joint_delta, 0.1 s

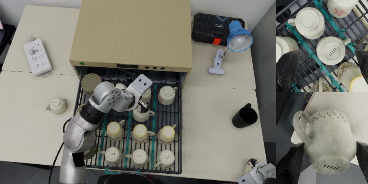R joints -79 -97 121 37 -27 -41 11, 180 -468 38, 14 -23 -96, 84 55 0, 66. L joints -112 26 -51 48 -105 89 24, 368 -3 209, 35 -32 -88, -63 -78 4, 75. Camera 78 -20 958, 40 3 -92, 7 -100 0

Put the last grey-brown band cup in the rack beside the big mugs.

R500500500500500500500482 L485583526522528493448503
